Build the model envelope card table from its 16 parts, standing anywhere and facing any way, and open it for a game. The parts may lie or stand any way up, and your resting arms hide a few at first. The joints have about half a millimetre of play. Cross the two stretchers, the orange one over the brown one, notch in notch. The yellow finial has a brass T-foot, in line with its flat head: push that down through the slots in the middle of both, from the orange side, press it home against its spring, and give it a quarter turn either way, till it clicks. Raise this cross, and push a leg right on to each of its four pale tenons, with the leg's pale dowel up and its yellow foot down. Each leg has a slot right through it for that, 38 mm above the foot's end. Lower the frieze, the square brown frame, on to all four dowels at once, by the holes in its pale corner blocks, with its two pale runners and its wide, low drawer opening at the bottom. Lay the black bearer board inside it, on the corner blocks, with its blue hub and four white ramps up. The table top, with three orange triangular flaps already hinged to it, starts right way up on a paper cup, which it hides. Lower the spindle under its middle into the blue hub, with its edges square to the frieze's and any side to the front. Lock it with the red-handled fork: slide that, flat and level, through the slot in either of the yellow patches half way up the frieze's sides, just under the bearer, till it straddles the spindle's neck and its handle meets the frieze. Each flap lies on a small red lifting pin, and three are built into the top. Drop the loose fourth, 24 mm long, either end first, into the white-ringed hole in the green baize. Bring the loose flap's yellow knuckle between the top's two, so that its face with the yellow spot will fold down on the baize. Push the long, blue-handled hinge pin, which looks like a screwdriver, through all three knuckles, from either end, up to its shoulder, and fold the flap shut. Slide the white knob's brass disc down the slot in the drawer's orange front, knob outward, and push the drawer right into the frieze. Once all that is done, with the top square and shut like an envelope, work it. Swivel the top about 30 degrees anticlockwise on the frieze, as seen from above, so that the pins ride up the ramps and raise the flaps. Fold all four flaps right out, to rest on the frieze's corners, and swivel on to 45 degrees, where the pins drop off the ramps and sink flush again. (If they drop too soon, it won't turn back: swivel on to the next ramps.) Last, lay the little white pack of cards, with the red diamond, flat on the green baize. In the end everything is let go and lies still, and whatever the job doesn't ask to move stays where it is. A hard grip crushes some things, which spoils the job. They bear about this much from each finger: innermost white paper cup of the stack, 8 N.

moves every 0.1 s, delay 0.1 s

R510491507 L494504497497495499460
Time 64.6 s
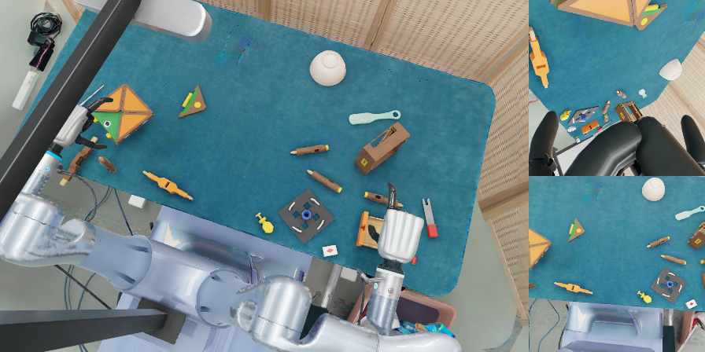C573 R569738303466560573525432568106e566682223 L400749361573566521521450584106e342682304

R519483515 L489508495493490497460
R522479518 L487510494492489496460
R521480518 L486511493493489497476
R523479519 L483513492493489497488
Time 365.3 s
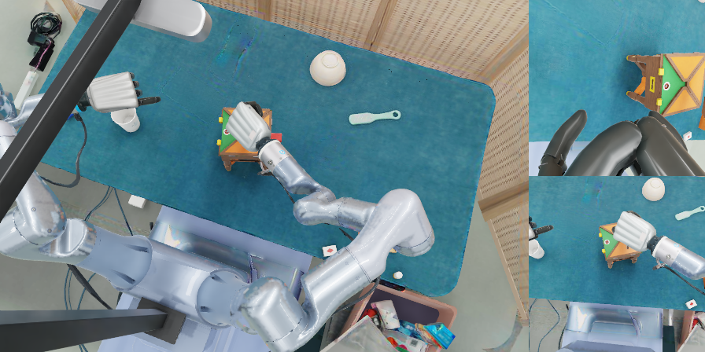C573 R492740359502593537414483548008e558670281 L426736374544589511590456499056e373667339

R493500503500498493495 L479501515499494503500
R493502505501498489495 L474502518496492504500
R489501506501498488495 L467501524496490506500
R492501503500499493495 L479501515498494504500
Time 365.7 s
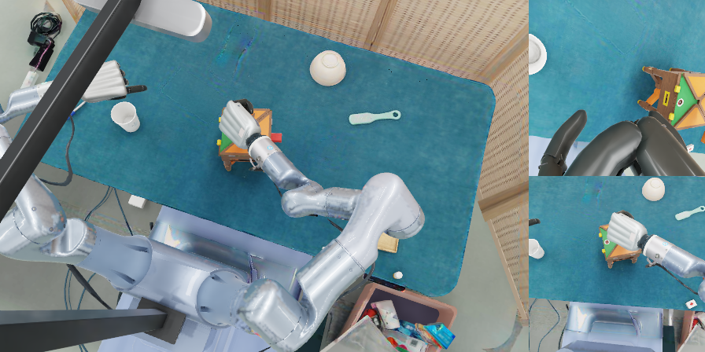C573 R489741362514592538412494546008e552665287 L416737380539592510591460510056e370665337

R491501503500498492495 L479501515498493504500
R492502505501497488495 L473502518495490505500
R489501505501496488495 L469501521496489506500
R488503506501496485495 L482500512498494504500
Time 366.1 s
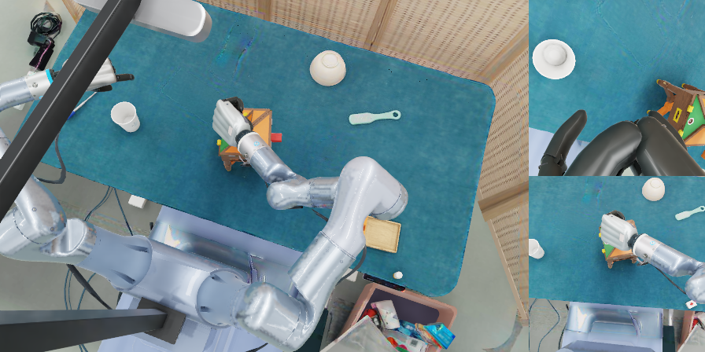C573 R486741363525589539410506544008e542658293 L407737387532594509591466523056e370662336

R487504507501495482495 L493500504
R483503506500494481495 L498500501
R484505505500493481495
R483506504500492481495
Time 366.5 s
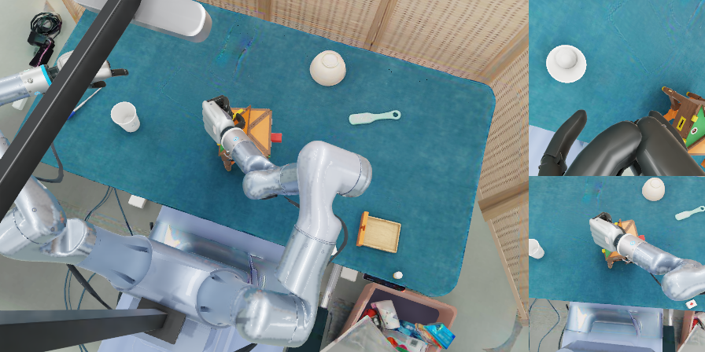C573 R481742366544579542412529537008e525651298 L406737388531595509591468524056e369661335

R485507504499492481495
R485507503499492482495
R485507502499491482495
R485509500499490482495
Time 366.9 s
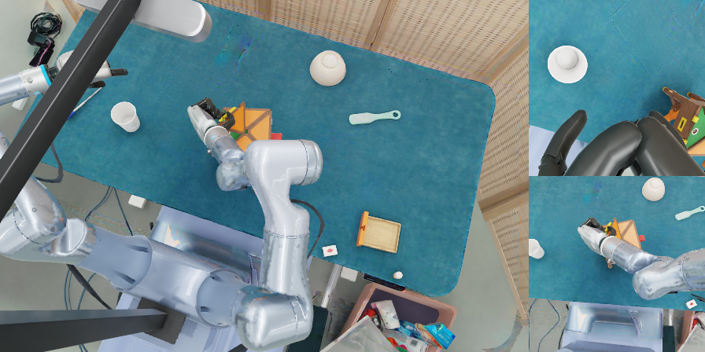C573 R476745367559566547419552528008e506647299 L406737388531595510592468524056e369661335

R486510499499490482495
R487512497498490482495
R487513497497490482495
R487515494497489482495
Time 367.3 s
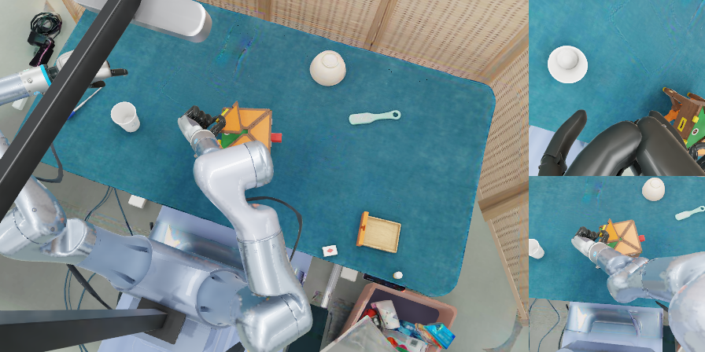C573 R471749367566552554431571516008e490646297 L405737388531595510592468524057e369661335

R488517492497488483495
R492518490497490486495
R496516492498493490495
R497514493498495492495
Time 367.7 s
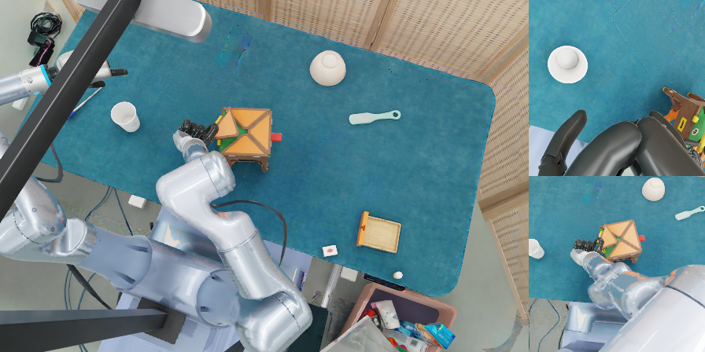C573 R467756363568541561445583505008e478649294 L405737388531595510592468524057e369661335

R498511494498496494495
R500509497499497497495
R502508499
R503508500
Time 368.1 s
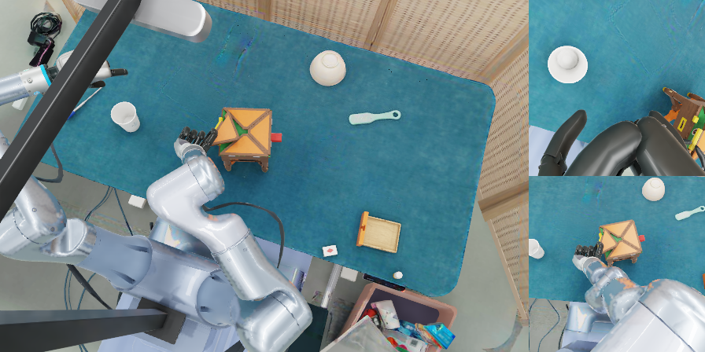C573 R467759362567539563449586502008e475652293 L405737388531595510592468524057e369661335

R503509499
R503509498
R503508498
R502505499
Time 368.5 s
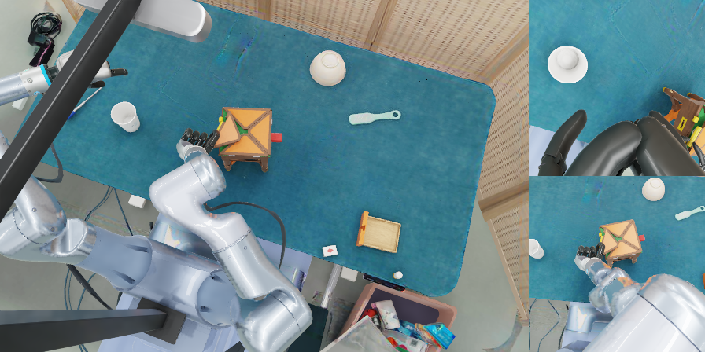C573 R468761362567538564449586502008e475654294 L405737388531595510592468524057e369661335

R501504498
R500502499
hold
R500500500
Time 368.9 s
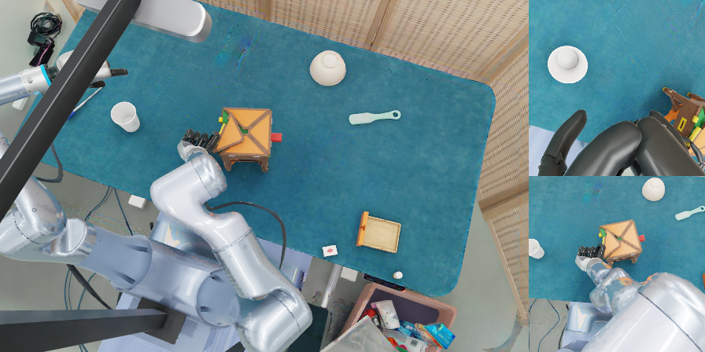C573 R468762362567538563449586502000e476654295 L405737388531595510592468524057e369661335

hold
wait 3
R508482501 L482488493
R516465502 L464475486
R530460499 L453469483
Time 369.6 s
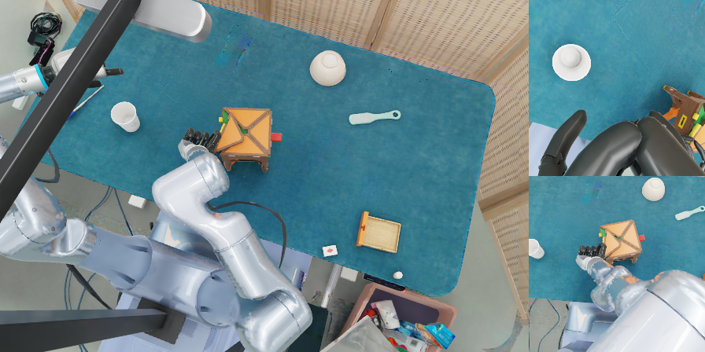C573 R471755362567539564449586501000e480649294 L399732385531595509591468525057e367660333

R542465494 L454469482
R542475492 L461474484
R535480493 L467479486
R531483493 L471481488
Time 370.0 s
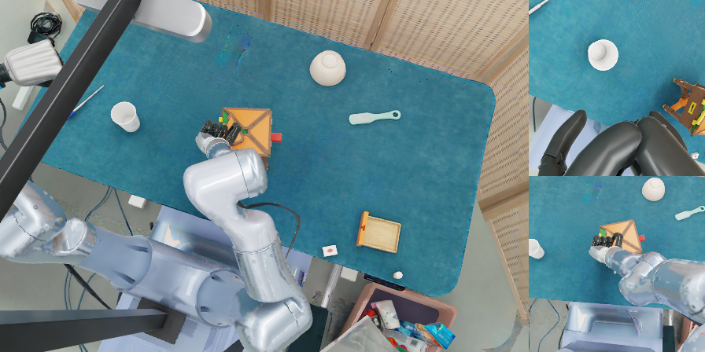C573 R485744360567538564449586501000e494637291 L382722379531595509592468525057e360658327

R521489496 L481487493
R522490495 L482487493e487502486
R527488493 L477483490e483505483
R533486492 L470480488
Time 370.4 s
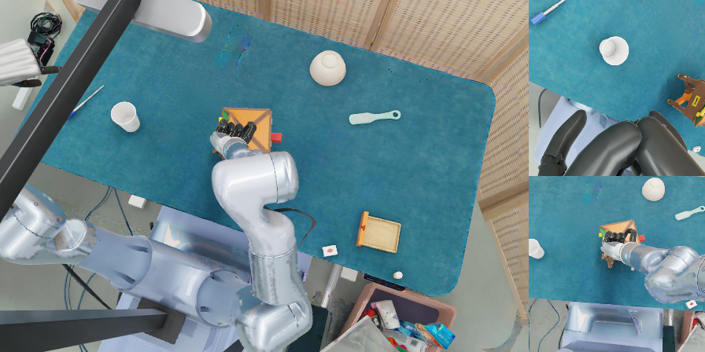C573 R495739358567538564449586501000e504633289 L373715376531595509591468525057e355660322

R521492495 L482488492
R520492495 L494497497
R526489493
R534487492
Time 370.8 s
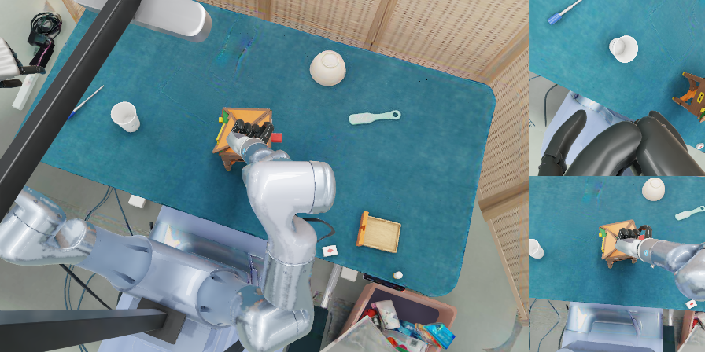C573 R506734356567538564449586501000e517630283 L368712374530595510592468525057e352661319

R533487491
R533488491
R534488492 Le496498494
R534489492 Le496498493
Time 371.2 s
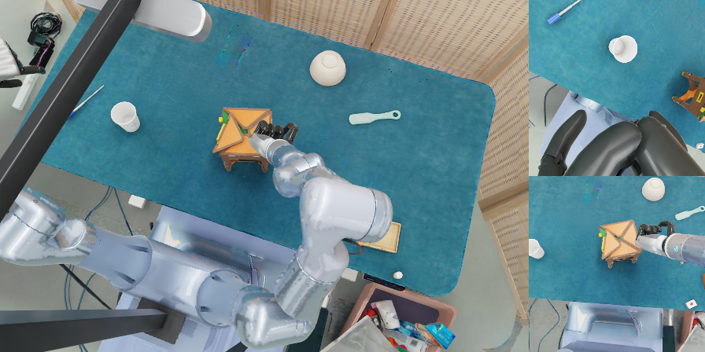C573 R519730353567538564450586501000e532629274 L369712374531595510591467524057e352661319

R534488492
R534488492
R535489492
R536490492
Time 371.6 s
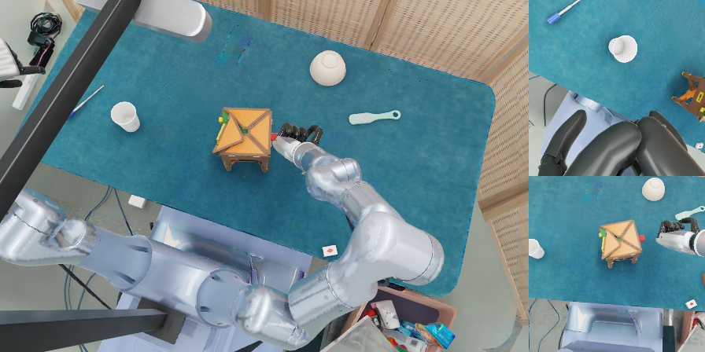C573 R533725349567538564450587501000e546632262 L369712374531595510591468524057e351661318

R535490491
R535491491
R536492491
R536492491 Le497498494
